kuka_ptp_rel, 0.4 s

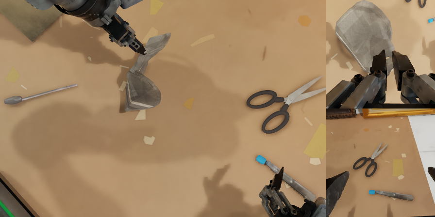R joints -94 54 38 107 29 -19 -14, 427 -312 240, 78 26 -57, 29 -96 -3, 101. L joints 36 -41 30 -103 -104 35 -33, 411 75 193, 25 -45 -86, -17 -89 42, 9. Camera 194 -197 960, 20 20 -96, 70 -71 0

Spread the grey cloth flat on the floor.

L: PTP_REL {A1 -3.05, A2 1.05, A3 3.65, A4 0.01, A5 -1.40, A6 -1.69, A7 0.73}
L: GRIP(0.0)
